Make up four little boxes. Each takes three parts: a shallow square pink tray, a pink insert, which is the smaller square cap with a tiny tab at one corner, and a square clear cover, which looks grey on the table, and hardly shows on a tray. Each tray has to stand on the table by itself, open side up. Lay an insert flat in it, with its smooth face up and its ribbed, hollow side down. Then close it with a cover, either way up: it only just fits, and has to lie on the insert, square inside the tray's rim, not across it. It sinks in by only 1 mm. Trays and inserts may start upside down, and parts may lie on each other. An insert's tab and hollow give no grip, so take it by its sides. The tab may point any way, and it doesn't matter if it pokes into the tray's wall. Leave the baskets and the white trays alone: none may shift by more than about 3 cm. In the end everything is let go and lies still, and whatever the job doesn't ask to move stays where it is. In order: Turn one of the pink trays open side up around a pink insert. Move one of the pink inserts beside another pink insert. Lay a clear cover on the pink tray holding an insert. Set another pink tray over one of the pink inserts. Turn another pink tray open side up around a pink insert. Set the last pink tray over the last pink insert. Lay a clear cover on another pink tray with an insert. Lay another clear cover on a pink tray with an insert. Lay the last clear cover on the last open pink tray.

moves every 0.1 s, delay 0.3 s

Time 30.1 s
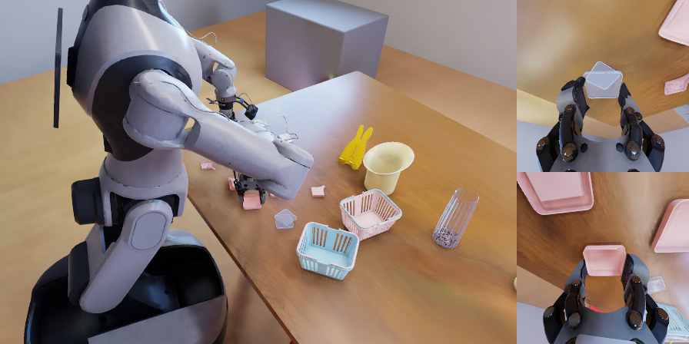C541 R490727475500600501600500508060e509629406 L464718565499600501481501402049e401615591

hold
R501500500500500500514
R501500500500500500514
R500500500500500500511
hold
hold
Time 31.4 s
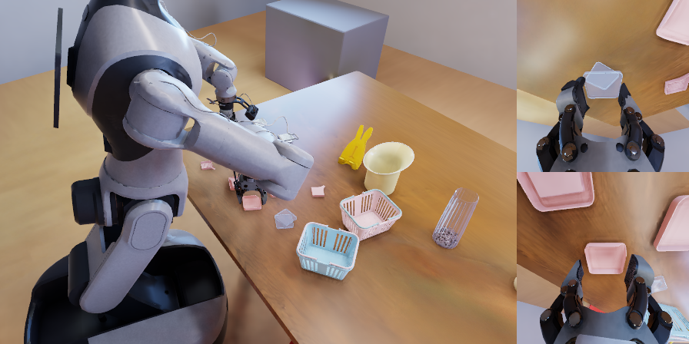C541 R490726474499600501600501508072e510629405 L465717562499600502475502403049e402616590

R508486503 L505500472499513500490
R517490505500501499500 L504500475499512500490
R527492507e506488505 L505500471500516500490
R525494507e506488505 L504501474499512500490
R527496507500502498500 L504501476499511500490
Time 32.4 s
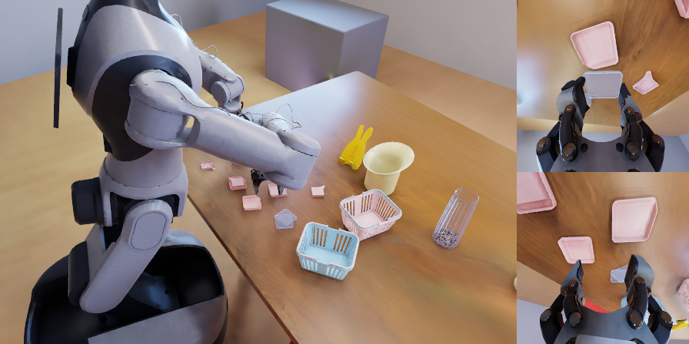C541 R505718477500600500600500506072e513622406 L469717537500600501435501424049e414625585

R529498509 L504500475500513500500e523501493
R532499509500502500500 L506500473501515500490
R530498508 L505501475500513500490
R530498509 L505501475500512500490
R532498510500501499500 L505501473500515500490
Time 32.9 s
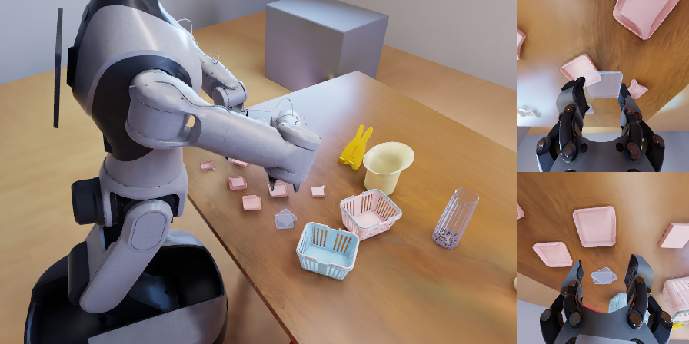C541 R519718481499600500600501504072e513621410 L471717525500600501419501441049e423628582

R529498509 L504500475500513500504e525498490
R527499509500502499500 L504501478500512500500e527495490
R527502509 L506502477501513500490
R527502508 L505502476500512500490
R516501506 L502501486500507500490
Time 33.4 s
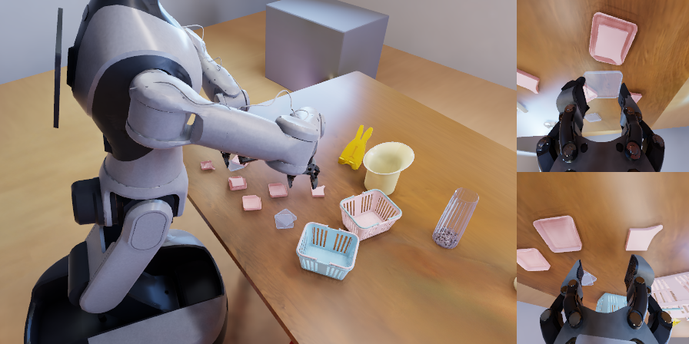C541 R534718484501600499600500502072e513620416 L473716513501600501408501460049e433630576

R510504505500501500500 L501506492500505500490e515494495
R509507505 L501509493501505500504e516493494
R510507504 L502509493501505500500
R508506503 L502508493500504500490
R506505503 L501507495
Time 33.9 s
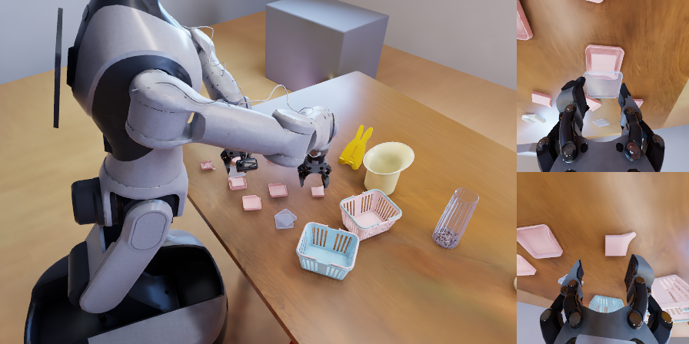C541 R543720486501600499600499500072e512621424 L475718505501600500403501474049e442629571

R505505502 L500506495500503500490e510495495
R505505502 L499506495500503500490e511494495
R505505502 L501506496501503500504
R505504502 L501506496
R502502501 L500504497500502500490
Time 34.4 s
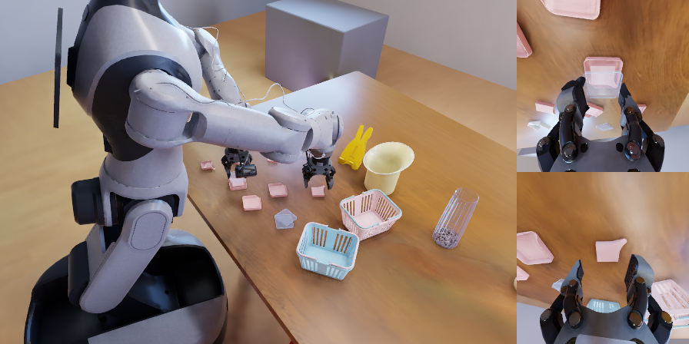C541 R547722488501600500600499500072e510622428 L475721502501600500402501479049e446629569

L499502499
L498502500
L499501500500500500504
hold
R499503500500501500486 L498503500500501500490
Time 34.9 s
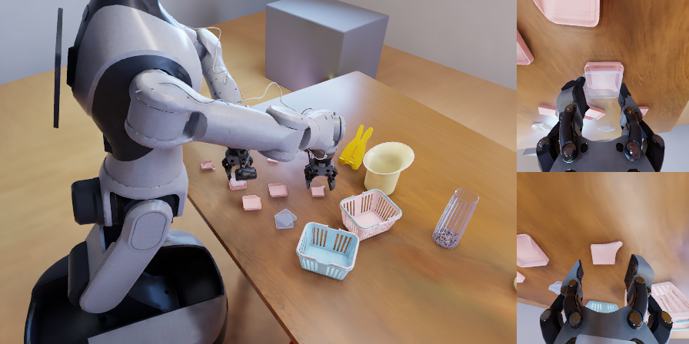C541 R549724488501600500600499500072e509623431 L476722501501600501402501481049e448628567

R499506500500501500486 L498505499
R499506500500500500491 L498504499
R499506500 L500504499500501501504
R500506500 L500505499e506496498
R500505500 L500505500500500500490e506495498
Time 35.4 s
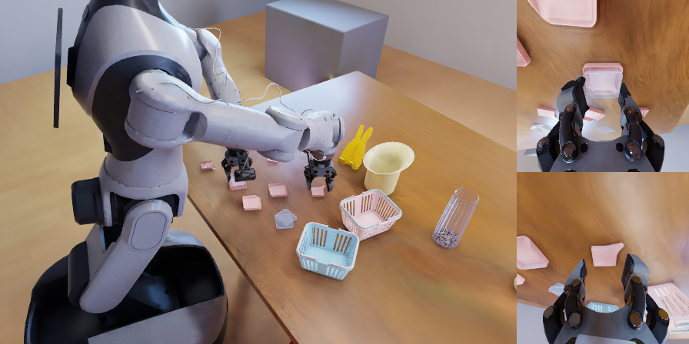C541 R548725488501600500600499499060e508624431 L475723501501600501402501482049e448628567

R500503500 L501502501
hold
hold
hold
hold
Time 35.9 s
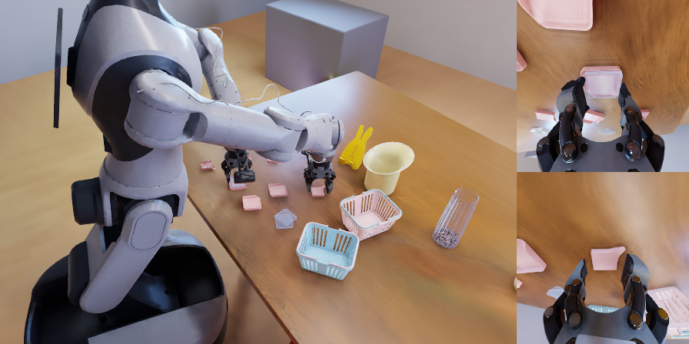C541 R548727488501600500600499499059e507625433 L475725501500600500401500483049e449627566

hold
L501496501
L501491501
L500492500
L501496499
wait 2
L501501500
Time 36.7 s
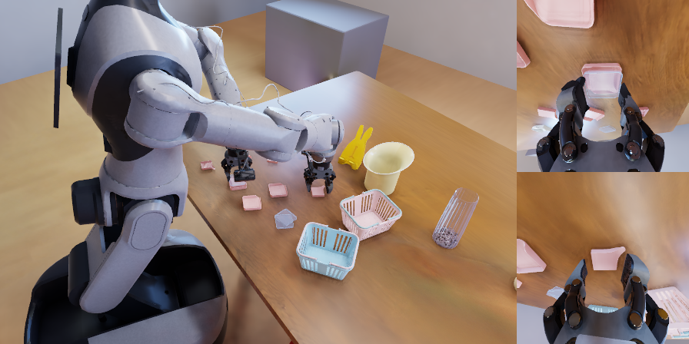C541 R548727488501600500600499499059e507625433 L475723501501600501401501483049e449627567

L502503500500500500504
L501505500500500500490
L500506499500500500493
L499504499500500500493
L499502500500500500493
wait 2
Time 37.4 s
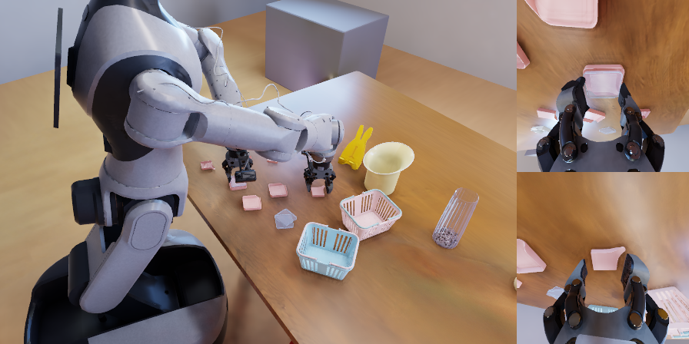C541 R548727488501600500600499499059e507625433 L476724501501600501402501483049e449627566

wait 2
R500500500500500500471 L499500499500500500514
R500500500500500500471 L500500499500500500514
R500500500500500500482 L500500500500500500511
R500500500500500500493
R500500500500500500493
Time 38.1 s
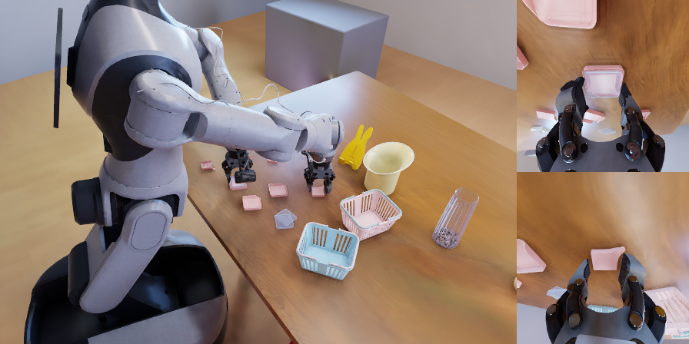C541 R548727488501600500600499499044e507625433 L476725501501600501402501483056e449627566

R500500500500500500493
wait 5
R500490500 L499491501500500500496
R500481500 L497481502
R494477501 L488481511
R487478502501499499490 L480487519499499500500
R486485502 L481494518
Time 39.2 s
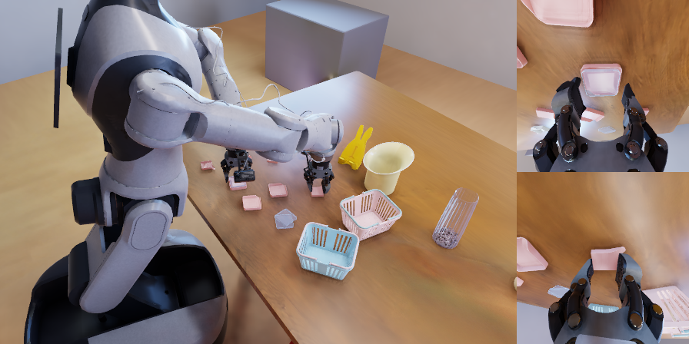C541 R547726488500600499600500500038e508624431 L475723501500600501401501483060e449627567

R481491502501497500490 L480497518500498500500
R474494501500497500490 L476498520
R468495502500496501490 L471500524500498500500
R467498501500496500490 L470501523
R467500501500496500490 L471502523500498501500e476489518
